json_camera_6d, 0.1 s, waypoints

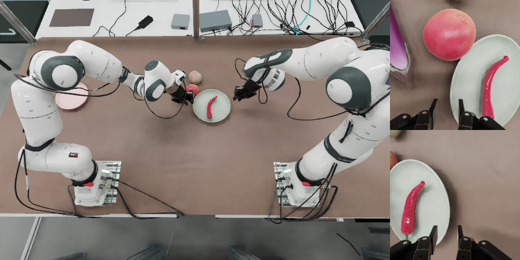R 240 -178 1204, -44 41 80, 89 9 45, 32. L -33 -159 1226, 47 35 81, 88 -16 -44, 33. Camera 1127, -2 -40 -92
{"right": {"position": [0.240, -0.178, 1.204], "rotation": [-0.113, -0.910, 0.400, 0.890, 0.086, 0.447], "gripper": 0.032}, "left": {"position": [-0.033, -0.159, 1.226], "rotation": [0.021, -0.922, 0.388, 0.883, -0.165, -0.439], "gripper": 0.033}}

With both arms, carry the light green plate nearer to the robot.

{"right": {"position": [0.217, -0.165, 1.247], "rotation": [-0.104, -0.910, 0.401, 0.889, 0.095, 0.448], "gripper": 0.032}, "left": {"position": [-0.015, -0.150, 1.250], "rotation": [0.011, -0.918, 0.397, 0.879, -0.180, -0.441], "gripper": 0.032}}
